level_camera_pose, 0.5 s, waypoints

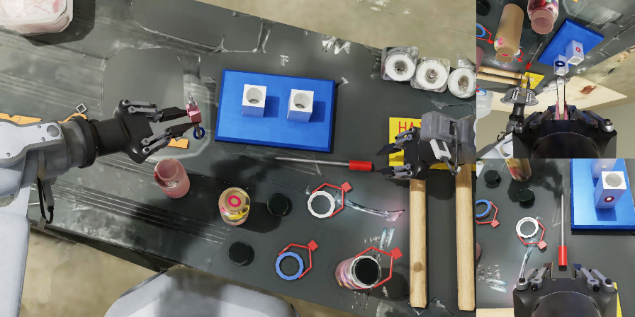R 268 1071 235, -43 90 4, 10 1 99, 32. L -72 857 257, 78 53 34, -41 1 91, 18. Camera 1134, 0 98 22, 100 0 0
R567768309457590504510501599032 L482714314578553534459501591018

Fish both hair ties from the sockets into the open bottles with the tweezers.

R567768309458590504511501599032 L473713305576552539454501589000
